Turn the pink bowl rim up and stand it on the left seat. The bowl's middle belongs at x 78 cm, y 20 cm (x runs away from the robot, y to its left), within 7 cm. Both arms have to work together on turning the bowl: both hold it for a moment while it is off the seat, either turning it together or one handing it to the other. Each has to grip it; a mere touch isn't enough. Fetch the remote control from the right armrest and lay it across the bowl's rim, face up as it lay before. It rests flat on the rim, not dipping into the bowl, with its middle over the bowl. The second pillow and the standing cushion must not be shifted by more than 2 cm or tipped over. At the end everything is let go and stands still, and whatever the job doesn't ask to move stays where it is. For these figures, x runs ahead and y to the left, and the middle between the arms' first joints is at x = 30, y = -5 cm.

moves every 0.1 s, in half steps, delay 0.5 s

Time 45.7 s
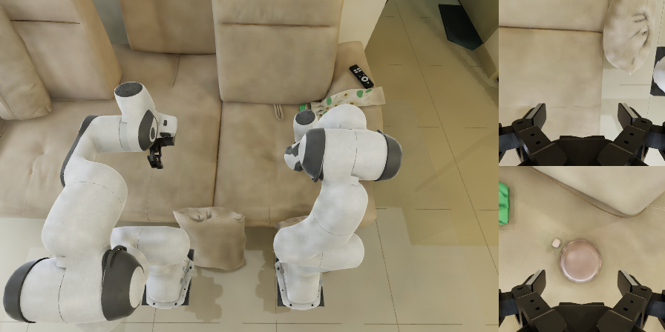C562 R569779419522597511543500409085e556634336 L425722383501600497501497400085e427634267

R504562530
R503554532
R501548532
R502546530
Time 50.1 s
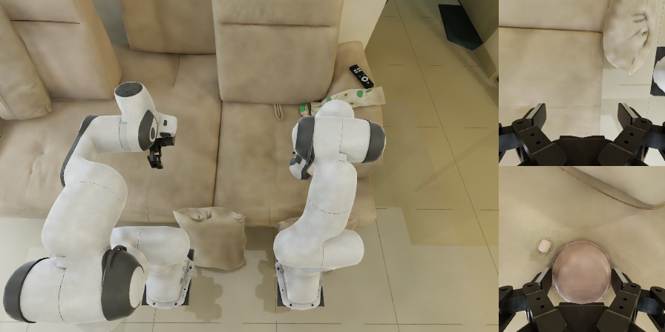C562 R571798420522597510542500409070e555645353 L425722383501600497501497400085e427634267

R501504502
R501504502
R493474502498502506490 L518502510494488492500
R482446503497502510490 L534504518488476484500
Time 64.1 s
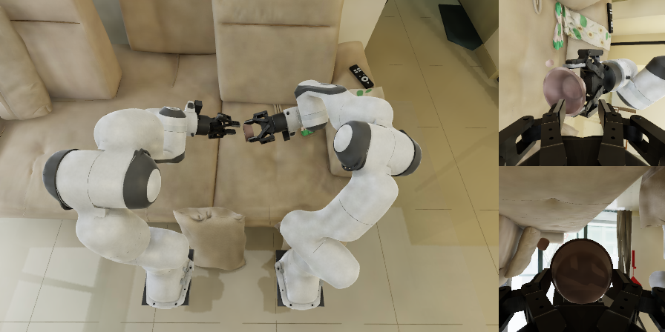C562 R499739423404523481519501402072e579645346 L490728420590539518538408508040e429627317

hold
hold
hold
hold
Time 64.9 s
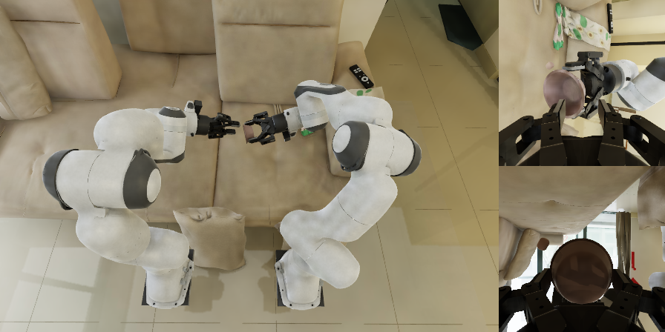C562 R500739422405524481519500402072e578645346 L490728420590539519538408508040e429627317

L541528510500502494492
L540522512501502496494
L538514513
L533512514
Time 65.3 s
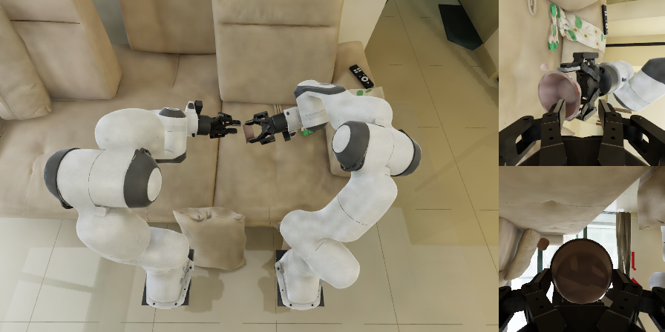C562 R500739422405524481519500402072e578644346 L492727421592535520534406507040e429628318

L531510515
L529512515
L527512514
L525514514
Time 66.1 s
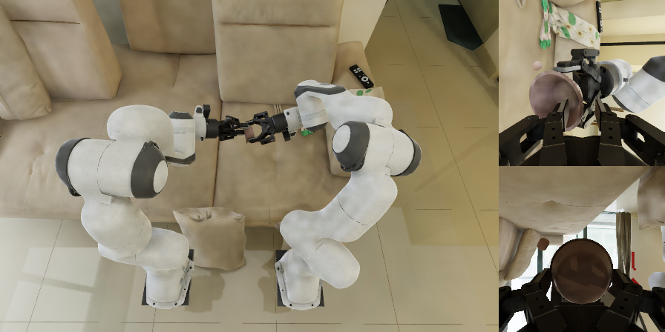C562 R500739422405524481519500402072e578644346 L499731421594529519529404506033e431629324

L511510512
L511510512
L510510509
L508508509499500502467
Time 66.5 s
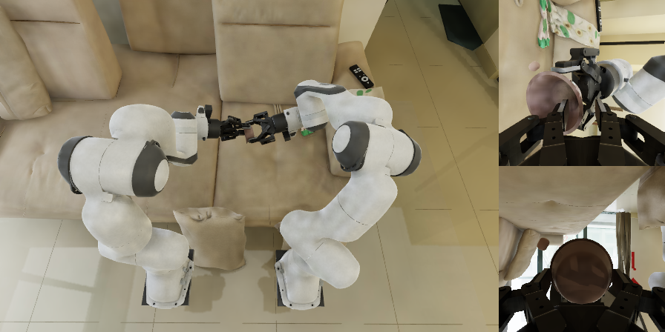C562 R500739422405524481519500402072e578644346 L501731422594529519528404506033e432629325

L503506505500500500467
L499502502500500500470
L498500501500498500485
L496496499500500500492
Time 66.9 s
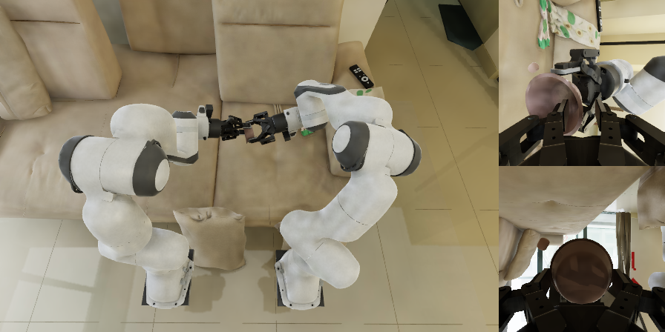C562 R500739422405524481519500402072e578644346 L502732422594529519529404505033e432630326

L496496499500500500492
L496496499500500500492
L496496499
L496496499
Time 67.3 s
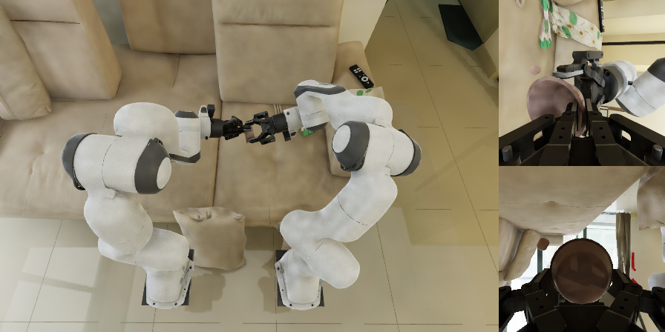C562 R500739423405525481519500402072e578644346 L503733423593530519530405506008e432630328

L496496499
L496496499
L496496499
L496496499
L496496499
L496496499
L496498499
L499498498
L499498498
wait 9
R500502500498502501514
R500502500498502501513
R500502500499502502513
R500502500500502500507
L503504497
L506506493
L506506493
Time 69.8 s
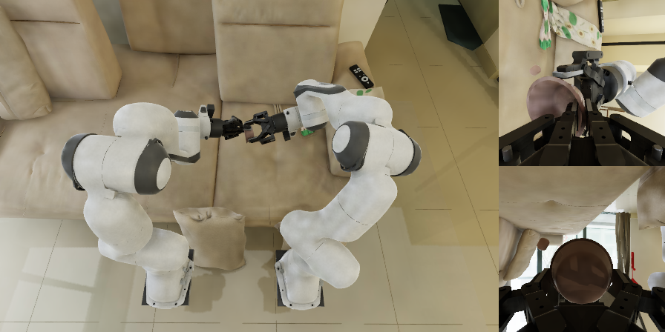C562 R500739423405524481520500402075e578644346 L503733423593530519530405506008e432630327

R501502504 L506506493
R501502504 L506506495
L506504495
L505502497
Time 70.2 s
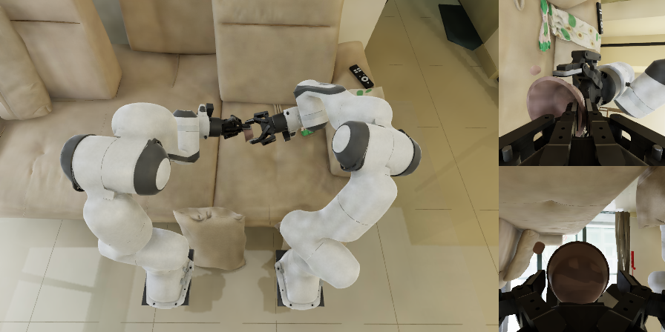C562 R500739422405524481520499402085e578644346 L502732424593530520529405506008e432630327

R526496510504500499500 L487506496
R556490517 L468508495499500504492
R567486520505496497500 L459510496
R584482527512490495500 L449512497498498508492
R590482529517482491500 L444512498497498512492
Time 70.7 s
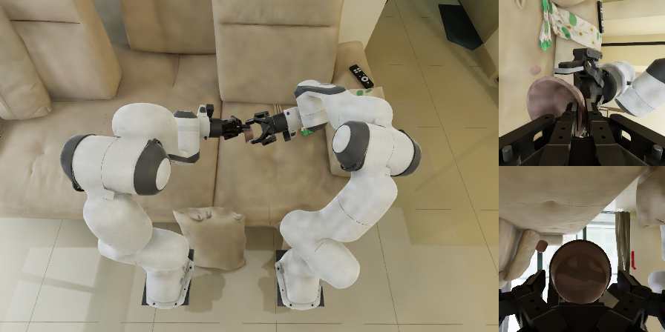C562 R500739422405524481519499402085e578645346 L502732423593530519530405506008e432630327

R574486526518480489500 L452508498497498512492
R573490534521474485500 L452512500496496520492
R574494539526470483500 L451518502495496525492
R563498535524472484500 L460514503495496525492
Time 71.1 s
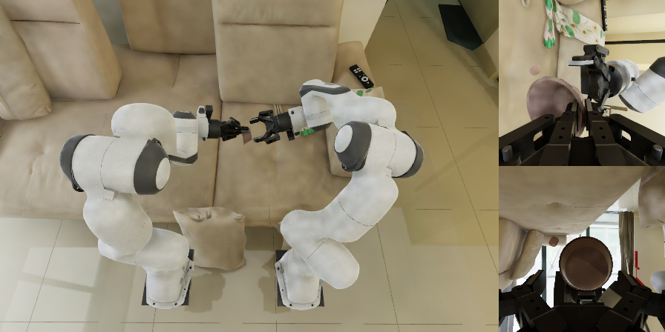C562 R504739424404524483517499401085e579645345 L500734422593532518531405506008e432630327

R567500543525470485500 L460516503496496528492
R572504546526468483500 L457520504495496530492
R561506541522470483500 L463518504496496526492
R565506547524468482500 L465522504496496528492
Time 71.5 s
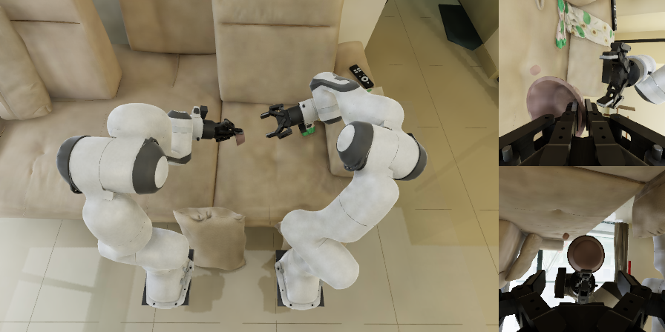C562 R517736429407532480523506403085e581645345 L493738422590539517539408507008e431630326

R573506551527466481500 L463526504495496532492
R562504543522470482500 L470522504496496528492
R569502548524470482500 L469520505495496530492
R575502549525468478500 L467522507495496532492
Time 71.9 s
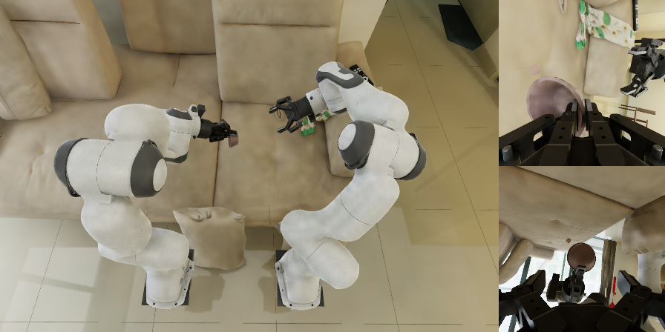C562 R527735434413542476533516407085e582647347 L487741422584552516551414510008e431629324

R567502543522472482500 L471518506496496528492
R571500548523470480500 L469518507496496528492
R576500552525468478500 L466522509495496530492
R568502545523472480500 L470518510496496526492
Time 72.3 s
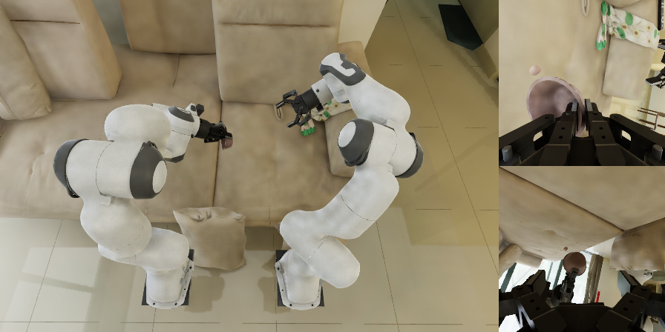C562 R535736440418551473543523413085e584650350 L483745422577562514561422512008e431629324

R573500551523472478500 L470522510498496529492
R578500552526470476500 L467526511497496532492
R570498546521472479500 L472524510496496528492
R573496549523472478500 L470528510496496528492
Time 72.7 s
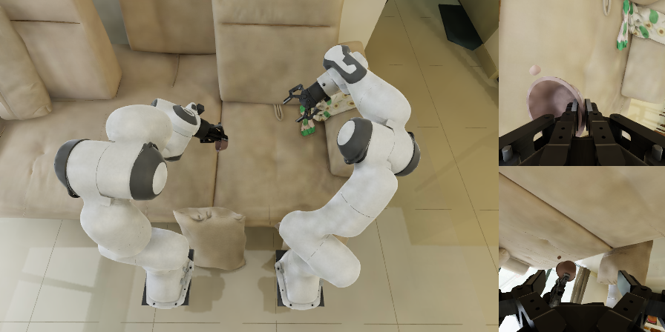C562 R546736446427562471556530422085e584654353 L477750421566575511573433514008e431629323

R580496553524470476500 L466534509495496530492
R570496546521474479500 L470534510496496528492
R574494551521474477495 L469538512496496528492
R580494553524472476495 L467542511497496532492
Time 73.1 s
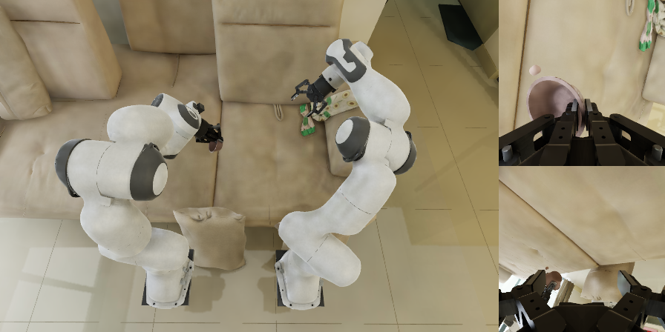C562 R555736453436572473566534433085e585657356 L472752422554584509582445516008e431629323

R569494548521474477500 L471536512496496526492
R574492551524474476500 L469538514496496528492
R579492557526472474500 L466540515497496530492
R570492552524476476500 L470534516498496527492
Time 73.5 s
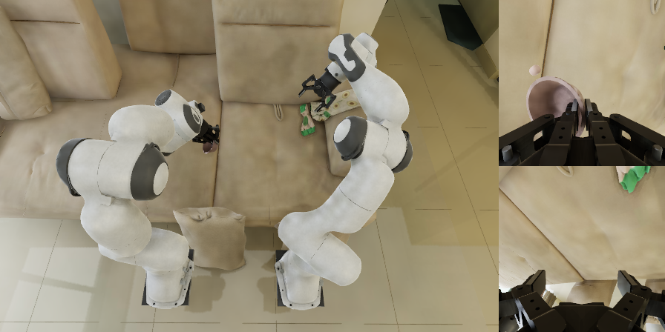C562 R565736459445580476575535445084e584660359 L467755421541591507589458517008e432629324

R577492558526476474500 L470536518498496527492
R582492562527474473500 L467538519496498528492
R571492556524476476500 L471532521497496524492
R576490560526476474500 L472534525496496526492
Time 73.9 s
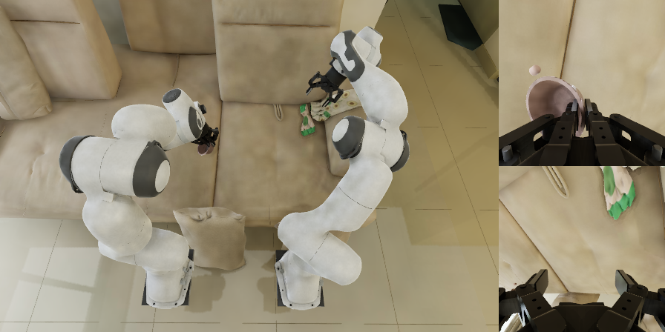C562 R573736463453586479583535456080e584662361 L463759421529595504594470518008e432630326

R581490564529474473500 L470536524495496530492
R571490556524478476500 L474532524496498526492
R575486558526476474500 L473536521494498527492
R579486563527474473500 L467536519493498529492
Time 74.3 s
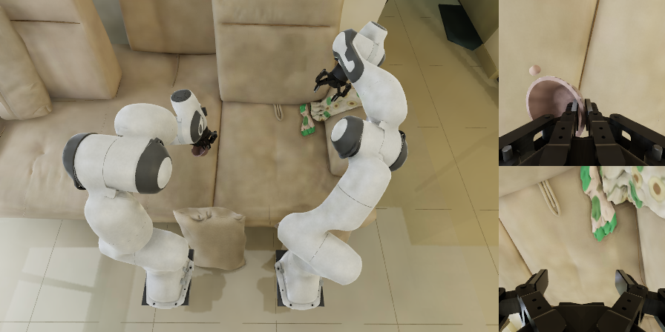C562 R585736470464592487590532471080e584664362 L457764420512599502598487518008e433630328

R571484556524478474500 L472532519493496525492
R577484558526476474500 L470534518492496527492
R582484562529474473500 L467536519493496529492
R571484555524478474500 L472532519494496527492
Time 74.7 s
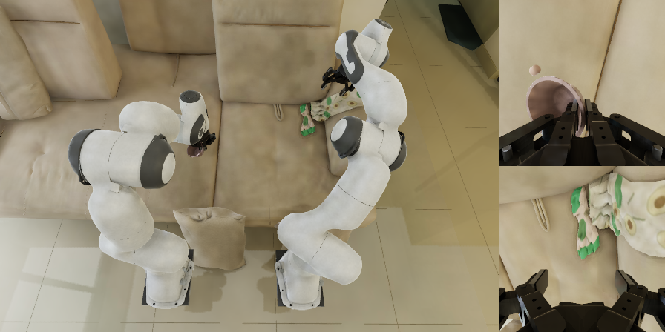C562 R594737476472596495595527484080e585666363 L452768421498600500598501518008e434632332

R577482556524478474500 L473538519495498525492
R582480560527476473500 L472542519495498525492
R574480553524478476500 L476538518496498522492
R581480557526476474500 L474544517496496520492
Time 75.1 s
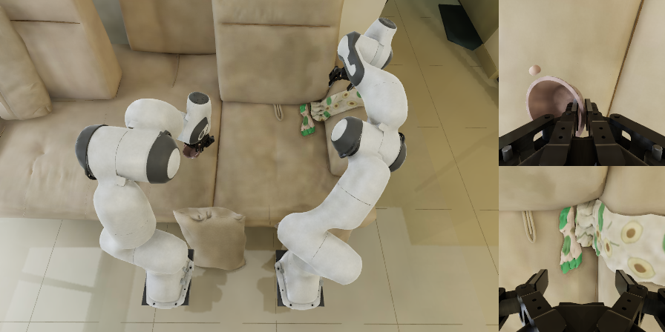C562 R602737482479598504598521495080e586668364 L448771421487599498597513518008e436633335

R587480559529474473500 L474548517496498520492
R576478554526478476500 L476542516497498516492
R576478554526478476500 L478546517498498514492
R574478553524478476500 L481548515499498510492
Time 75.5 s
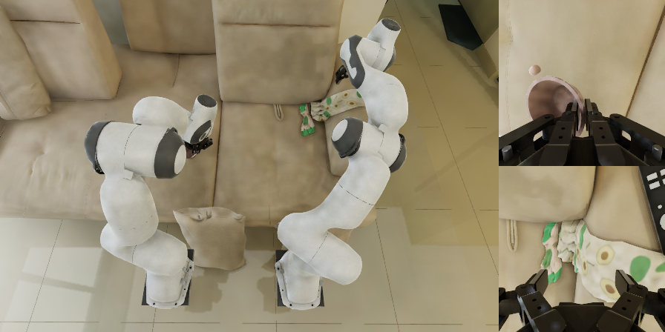C562 R613737490488598516599510509080e587670364 L443776421473596495595527518008e438636340

R570476554524480476500 L481546515500498508492
R551478544518484480500 L487538517500498506492
R546478541516486482495 L492536519
R541476537516488482495 L496532522
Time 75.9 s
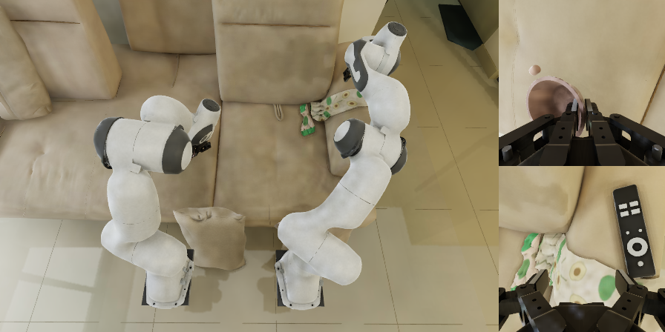C562 R623737496494596527598501520080e589673365 L439782421466594493592535517008e441639345

R539474537516488482500 L496532522
R536474534513488483500 L496530520
R531476530511490484500 L496528520
R529474529510490486500 L496528520
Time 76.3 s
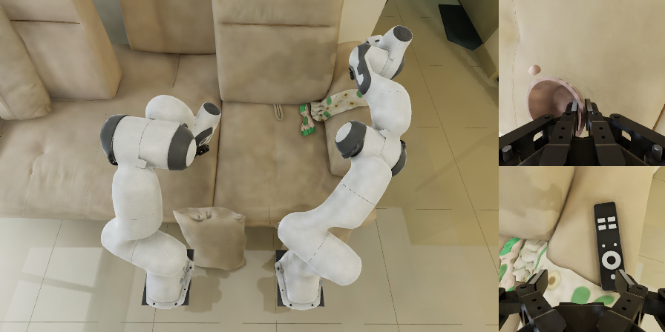C562 R631737501498593536596492527079e591677366 L436787420463592491591539517008e442642348

R527476529512490487500 L496526520
R526476531512490487500 L496526520
R525476528510492486500 L496524520
R520476523508494488500 L498520520
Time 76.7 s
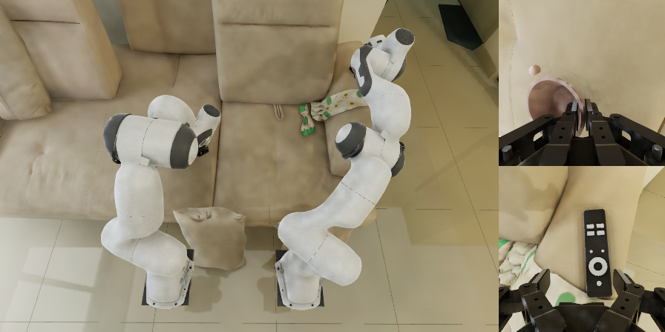C562 R636737504500591541594486531075e592680366 L435789421462592490591539517008e443644350

R515474521507496490500 L500516521
R509474519505496489500 L500514521
R505474518505496491500 L501514519
R506474516505496491500 L499512516
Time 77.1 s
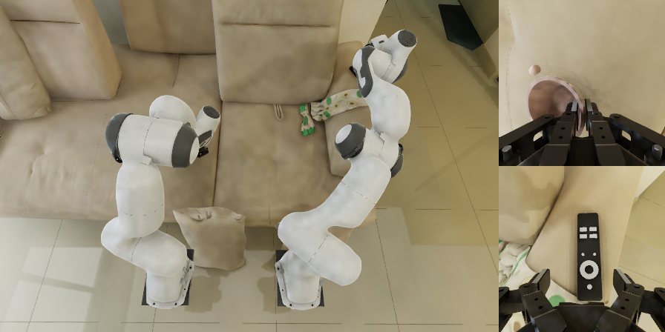C562 R638737506500590544593483533075e592683367 L435791420462592490591539517008e443645351

R506474516505496491500 L501510511
R506478514503498490500 L500506506
R505484512502498494500
R502490507
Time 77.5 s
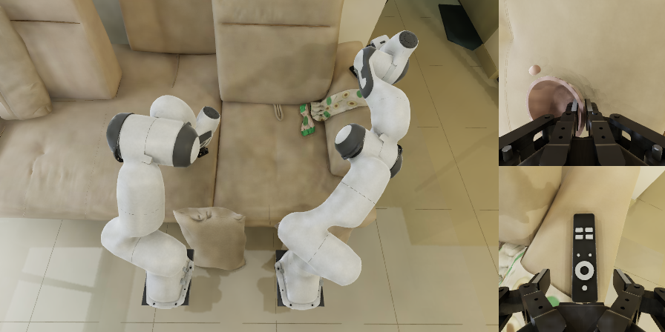C562 R640737506501589545592482534075e593684368 L435792421462592491591539517008e444645352

Re498504501 L501496498
L499496498
R502502494 L499496496
R499500496 L501496496
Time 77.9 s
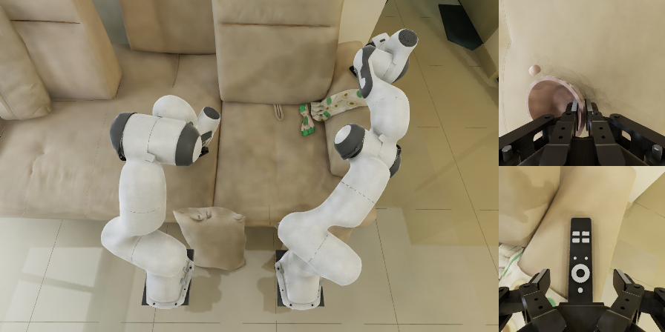C562 R640734508503588547591479535075e592685368 L434794423462592492590539518008e444647354

R499498496 L501496496
L501496496
L501496496
L501496496
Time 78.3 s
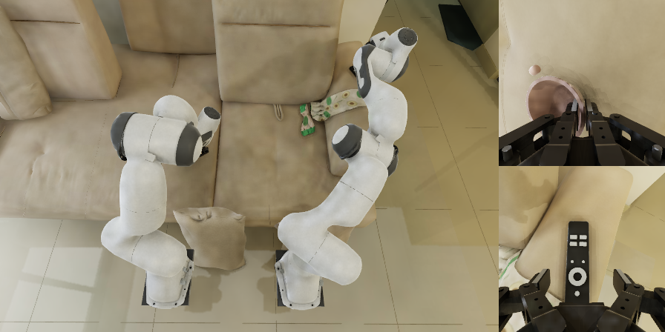C562 R641734509503588548591478535075e591687369 L435794423462592492590539518008e445647354

L501496496
L501496496
L499496496
L499496496
L499498496
L499498496
L499500496
L499500496
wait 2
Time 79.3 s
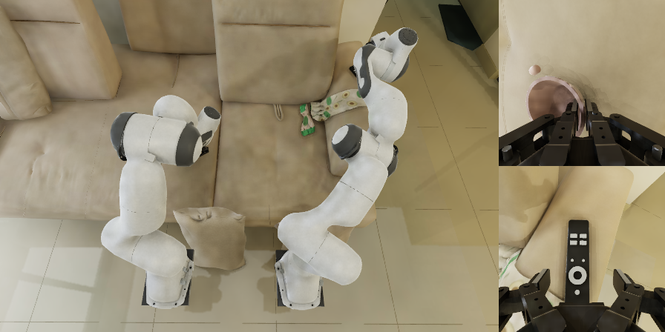C562 R641734509503588547591478535075e591687369 L435794423462592492590539518008e445647354

hold
R496502499
R496502499
R496502499
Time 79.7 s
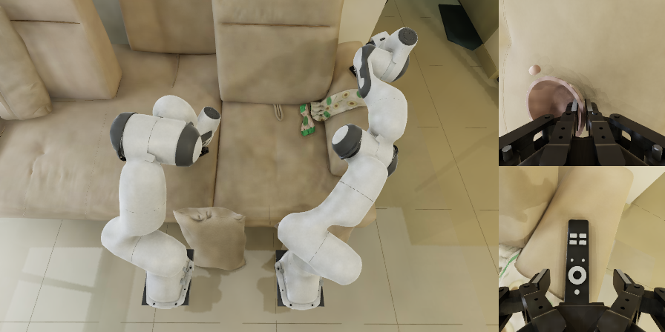C562 R641734509504588547591478535075e591687369 L435794423462592492590539518008e444647353

hold
hold
hold
hold
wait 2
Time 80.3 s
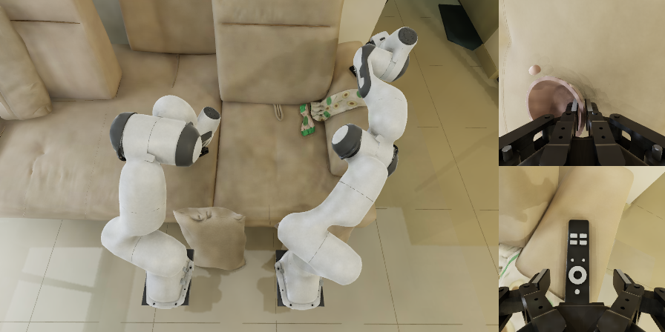C562 R641733508504588547591478535075e591687369 L435794423462592492590539518008e444647353

hold
L499506502
L499512502
L499514502
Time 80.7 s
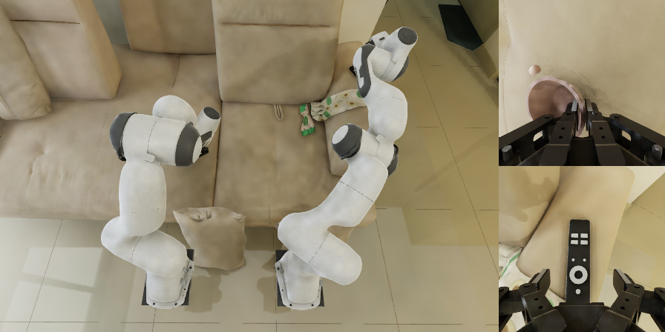C562 R640733508504588546591478536075e591687369 L435794423462592492590539518008e444647353

L499520502
L499524502
L499530502
L501534502
L501536504
L501536504
L500536506
L500536508
L500536508
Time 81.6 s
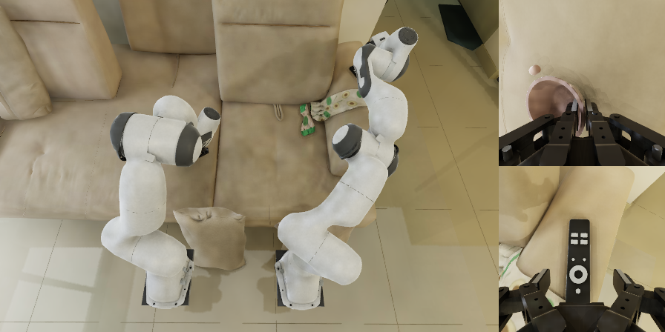C562 R640733508503588546591478535075e591687369 L435794422462592492590539518008e445647353

L500542508
L500500500
hold
hold
